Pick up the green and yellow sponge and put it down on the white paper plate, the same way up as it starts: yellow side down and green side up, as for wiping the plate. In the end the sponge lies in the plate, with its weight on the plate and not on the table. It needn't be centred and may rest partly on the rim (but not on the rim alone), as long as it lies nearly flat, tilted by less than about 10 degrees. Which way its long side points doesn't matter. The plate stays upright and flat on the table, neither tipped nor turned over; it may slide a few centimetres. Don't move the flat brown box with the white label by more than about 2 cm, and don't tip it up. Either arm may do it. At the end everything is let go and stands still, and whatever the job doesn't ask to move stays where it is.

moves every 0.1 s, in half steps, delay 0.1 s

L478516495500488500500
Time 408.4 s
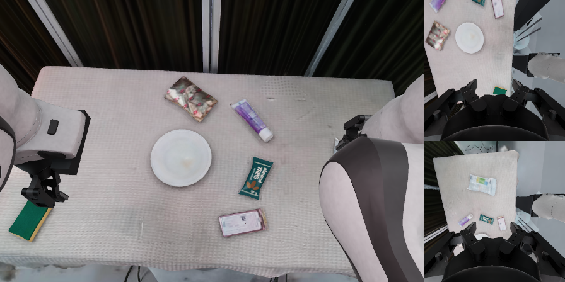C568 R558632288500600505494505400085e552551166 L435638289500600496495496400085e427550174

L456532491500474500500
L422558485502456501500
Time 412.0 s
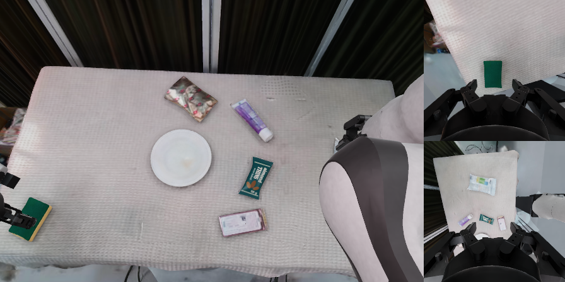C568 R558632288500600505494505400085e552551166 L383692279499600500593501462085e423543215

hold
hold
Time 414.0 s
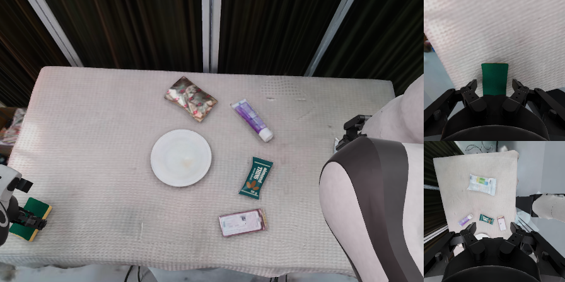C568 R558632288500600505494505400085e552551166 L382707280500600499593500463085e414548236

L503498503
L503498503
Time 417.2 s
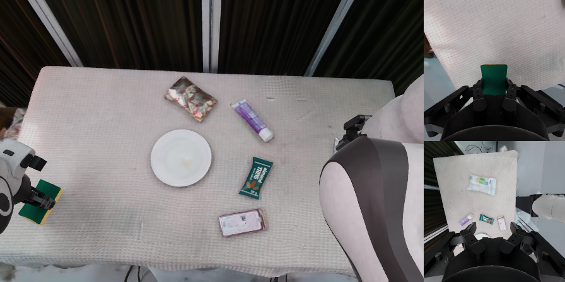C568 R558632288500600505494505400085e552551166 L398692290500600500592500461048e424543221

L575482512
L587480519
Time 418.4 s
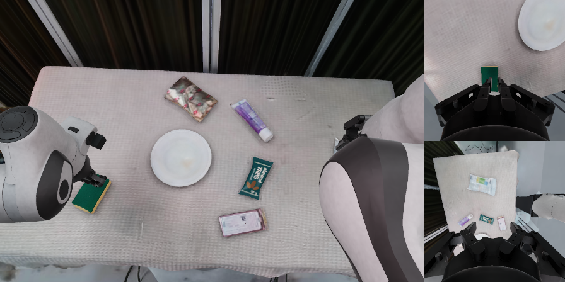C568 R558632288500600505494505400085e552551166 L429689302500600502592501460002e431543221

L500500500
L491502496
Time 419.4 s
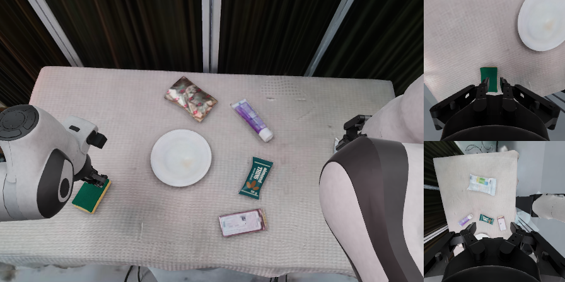C568 R558632288500600505494505400085e552551166 L425690300500600500592500460041e430543222

L466544484500502500540
L474550489500502500531
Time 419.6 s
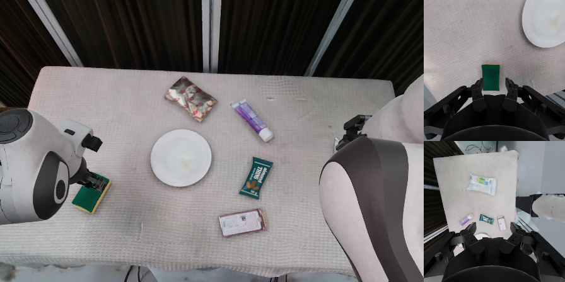C568 R558632288500600505494505400085e552551166 L423693299501600500592499461066e429544224

L480552492499502502519
L484554496499502502506
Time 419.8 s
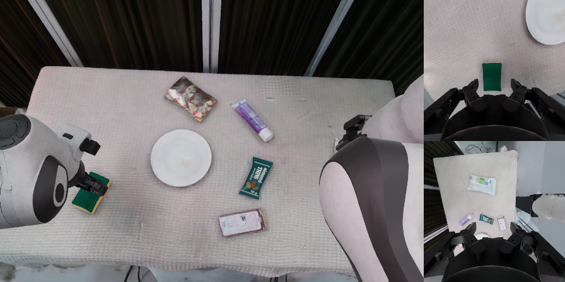C568 R558632288500600505494505400085e552551166 L421696298501600499592499461084e428544227

L490550498
L491546501
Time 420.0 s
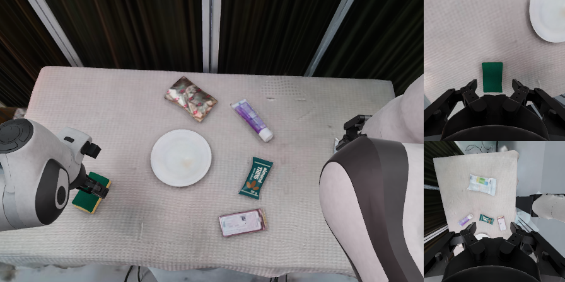C568 R558632288500600505494505400085e552551166 L421699297501600499592499460085e427545231

L492534503
L491528505
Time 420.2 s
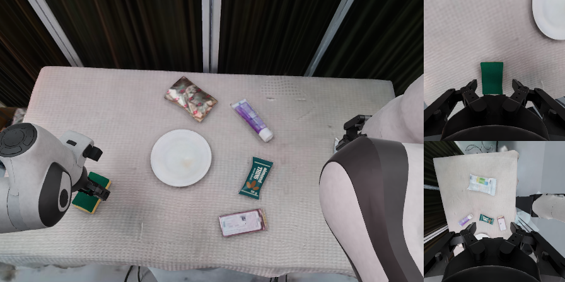C568 R558632288500600505494505400085e552551166 L421702297501600499591499460085e427546234

L492524508
L492522508
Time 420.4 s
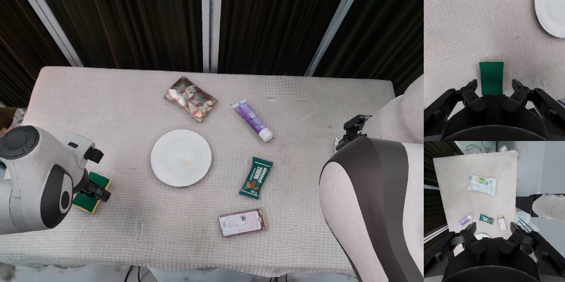C568 R558632288500600505494505400085e552551166 L421704297501600499591499459085e426547236

L494524508
L494526508
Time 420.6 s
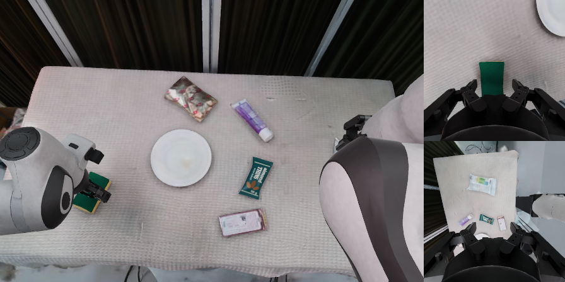C568 R558632288500600505494505400085e552551166 L421705297501600499591499459085e426548238

L496520509
L496516509
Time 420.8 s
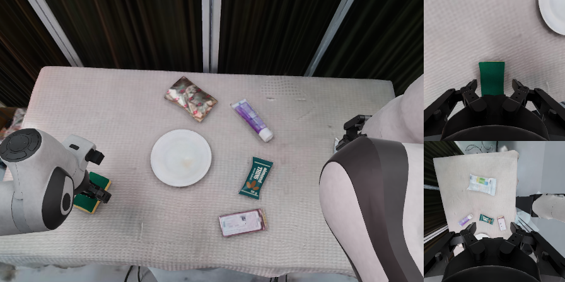C568 R558632288500600505494505400085e552551166 L420706297501600499591499459085e426548239

L496510509
L496506509
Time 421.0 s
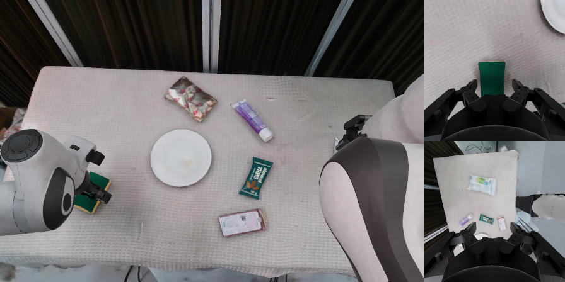C568 R558632288500600505494505400085e552551166 L420707297501600499591499459085e425548240

L496504509
L496504509
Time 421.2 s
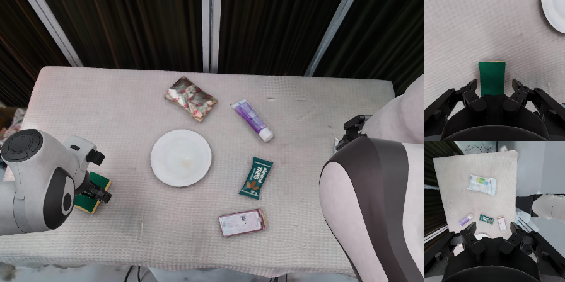C568 R558632288500600505494505400085e552551166 L420707297501600499591499459085e425548240

L496504509
L497506507
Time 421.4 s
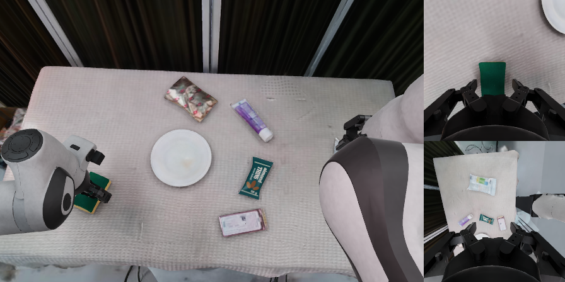C568 R558632288500600505494505400085e552551166 L420707297500600499591499459085e425549240

L500506504
L501504503
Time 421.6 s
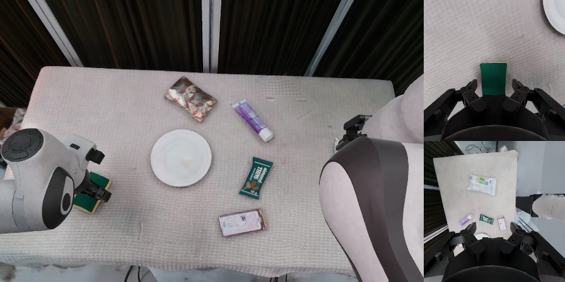C568 R558632288500600505494505400085e552551166 L420707298500600499591500460085e425549241

hold
hold
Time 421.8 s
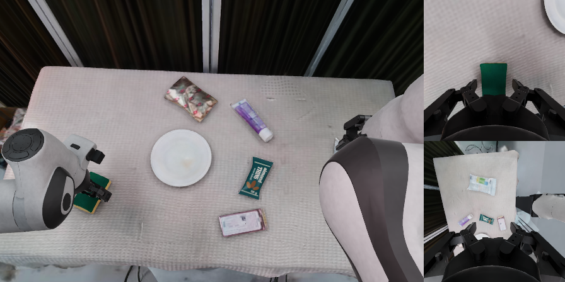C568 R558632288500600505494505400085e552551166 L420707298500600499592500460085e425549241

hold
hold
L500500500502500501460
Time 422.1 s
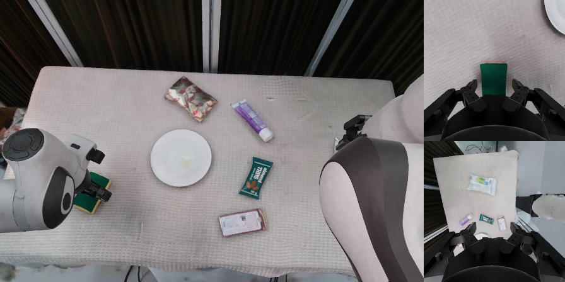C568 R558632288500600505494505400085e552551166 L420707298500600499592500460085e425549241

L500500500502500501460
L501500498500500500460
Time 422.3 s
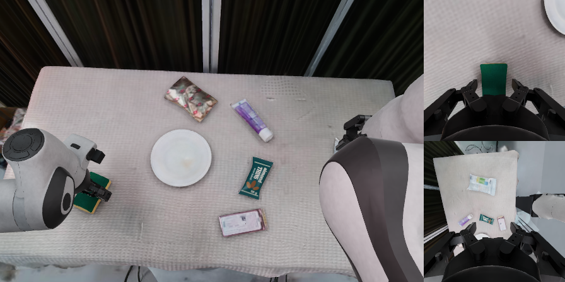C568 R558632288500600505494505400085e552551166 L420707298500600500592500460068e425549241

L502502496500500500460
L502502496500500500460
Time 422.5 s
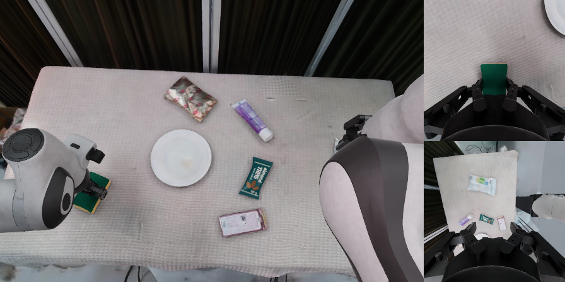C568 R558632288500600505494505400085e552551166 L420707298500600500592500460048e425549241

L502502496500500500460
L502502496500500500460
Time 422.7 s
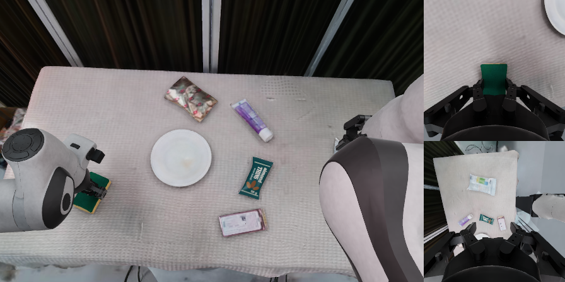C568 R558632288500600505494505400085e552551166 L420707298500600500592500460048e425549241

L502502496500500500460
L502502496
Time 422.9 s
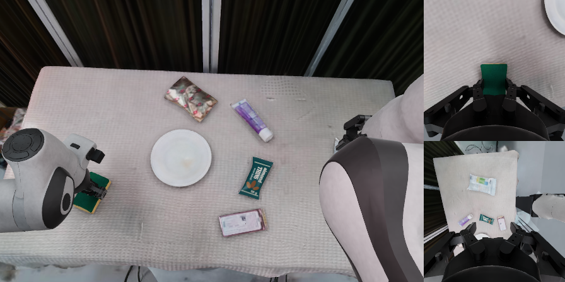C568 R558632288500600505494505400085e552551166 L420707298500600500592500460048e425549241

L502502496
L502500496
L502500496
L503476497
L503452497
L527420507
L550388516
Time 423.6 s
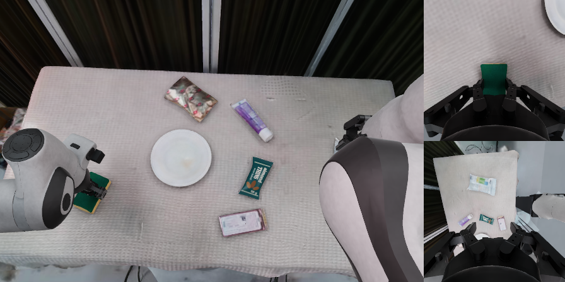C568 R558632288500600505494505400085e552551166 L420706298500600499591500460048e426548239

L575388529
L590400533
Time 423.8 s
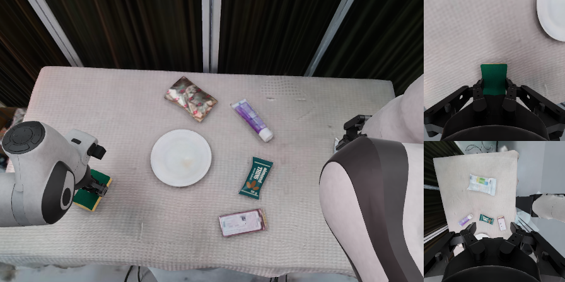C568 R558632288500600505494505400085e552551166 L424700301499600499591500459048e428546234

L593424527
L591448525
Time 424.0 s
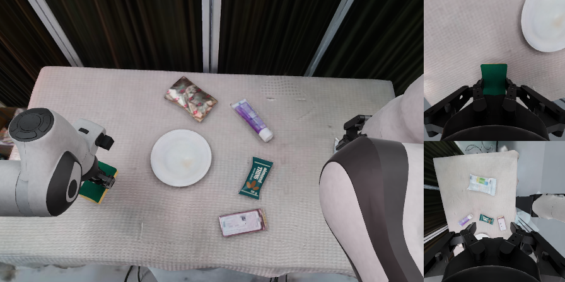C568 R558632288500600505494505400085e552551166 L431694304499600500591501459048e430545230

L591464527
L587472530
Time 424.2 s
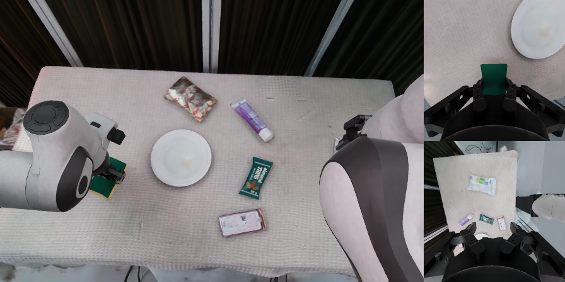C568 R558632288500600505494505400085e552551166 L437692306499600501591502459048e431545229

L588478532
L591486536
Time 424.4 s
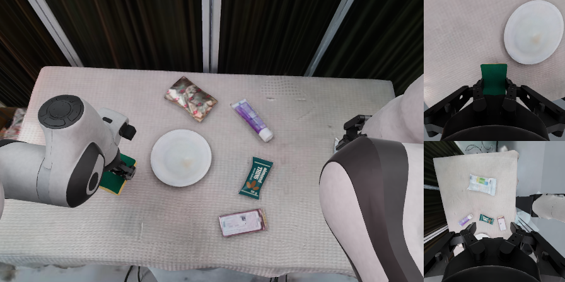C568 R558632288500600505494505400085e552551166 L444690308499600502591502459048e433545229

L591494536
L592502538494500498490
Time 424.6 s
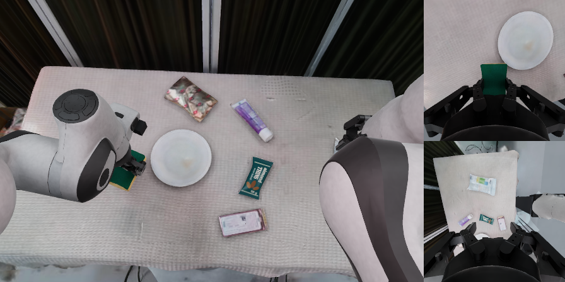C568 R558632288500600505494505400085e552551166 L450690311499600502591502460048e434545230

L592508540
L587510540
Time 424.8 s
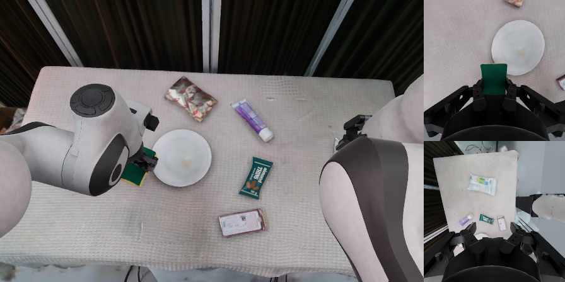C568 R558632288500600505494505400085e552551166 L457690313500600502591501460048e435546233

L587516540
L580516537
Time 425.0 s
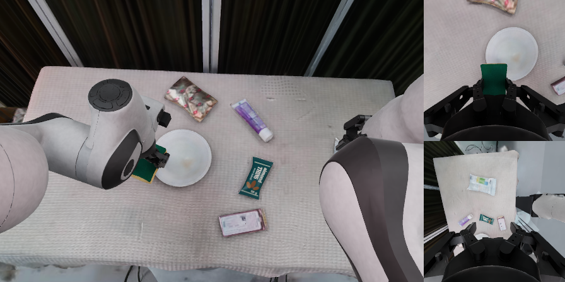C568 R558632288500600505494505400085e552551166 L463691316500600502591501460048e436548237

L572516534
L561514530
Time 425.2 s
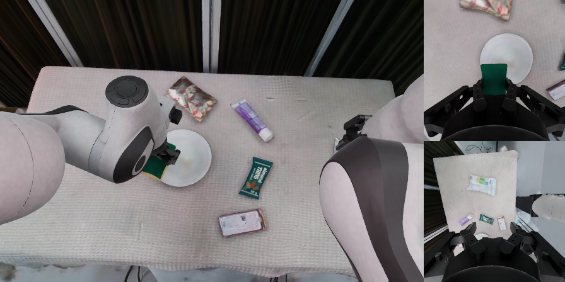C568 R558632288500600505494505400085e552551166 L469693318500600501591500460048e437549242

L541506521
L530506517
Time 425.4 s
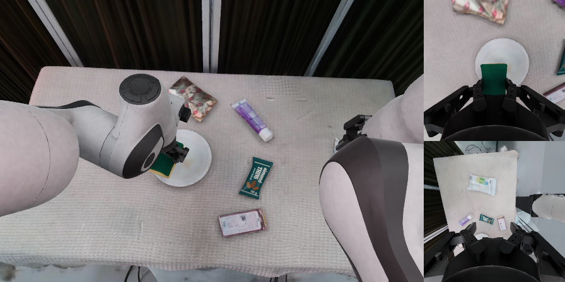C568 R558632288500600505494505400085e552551166 L473695320500600501591500460048e438551245

L523506514
L519506512
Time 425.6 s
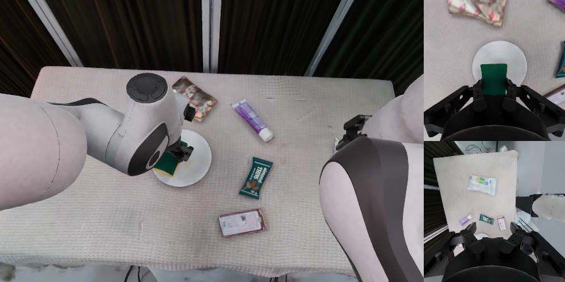C568 R558632288500600505494505400085e552551166 L475696321500600501591500460048e439552247

L519506512
L519506512
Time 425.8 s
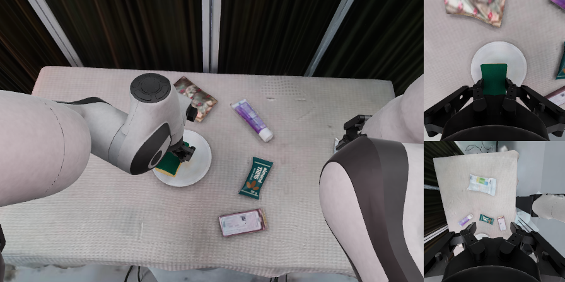C568 R558632288500600505494505400085e552551166 L476698321500600500591500460048e439553248

L518504514
L518504514
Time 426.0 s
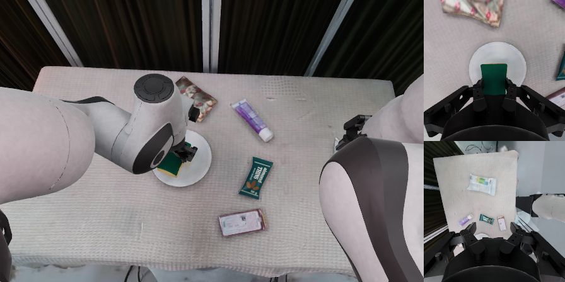C568 R558632288500600505494505400085e552551166 L477699321500600500591500460048e440554249

L515504515
L512500513
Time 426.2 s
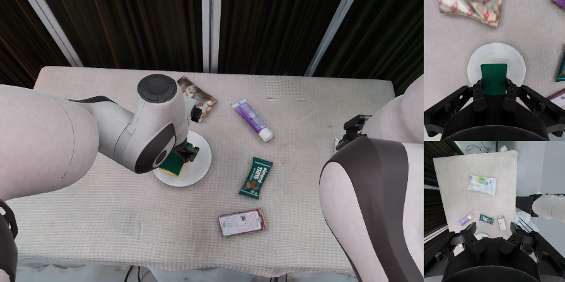C568 R558632288500600505494505400085e552551166 L478700321500600499591500460048e440554251

L508496512
L504492510
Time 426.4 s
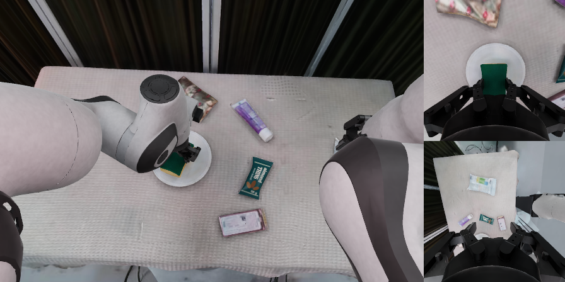C568 R558632288500600505494505400085e552551166 L478701321500600499591500460048e440555251

L504488510
L502488510
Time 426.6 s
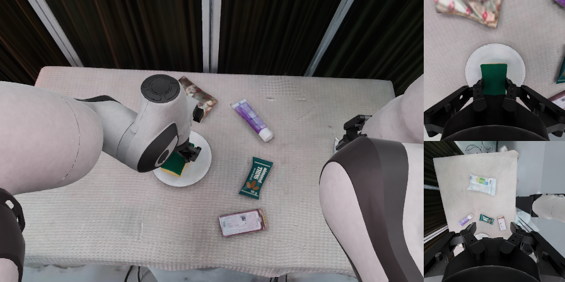C568 R558632288500600505494505400085e552551166 L479700322500600499591500460048e440555252

L501490507
L500490504
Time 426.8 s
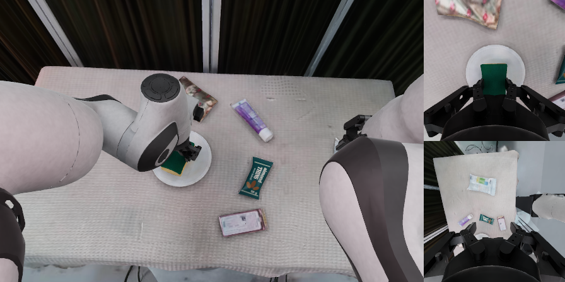C568 R558632288500600505494505400085e552551166 L479700322500600499591500460048e440555252

L501492503
L501492503
L501492503
L501492503
L501492503
L501492503
L501492503
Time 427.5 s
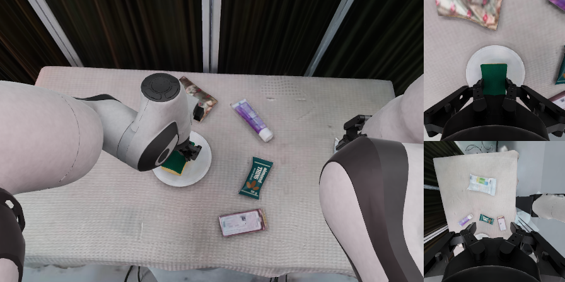C568 R558632288500600505494505400085e552551166 L479700323500600500591500459048e440555252

L499494502
L498494499
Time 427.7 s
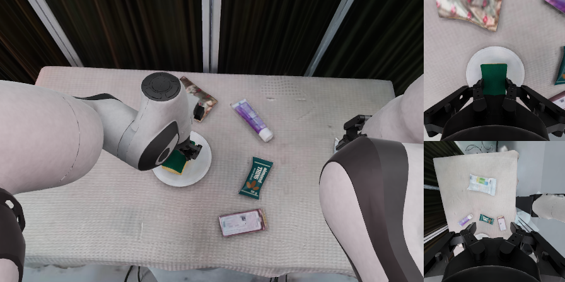C568 R558632288500600505494505400085e552551166 L479700323500600500591500459048e441555252

L497496497
L497496497
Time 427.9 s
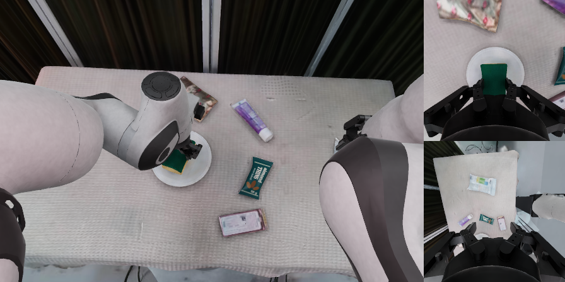C568 R558632288500600505494505400085e552551166 L479700323500600500591500459048e441555252

L497496497
L497496497
L497496497
L497496497
L497496497
L497496497
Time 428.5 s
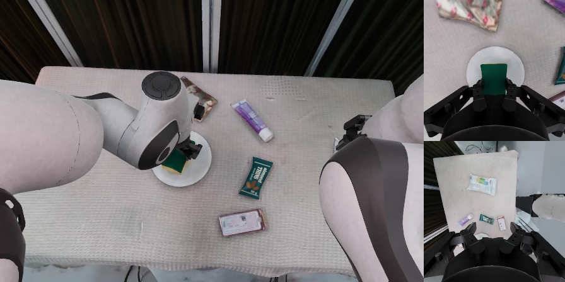C568 R558632288500600505494505400085e552551166 L479700323500600500591500459048e441555252

L499496497
L501502498
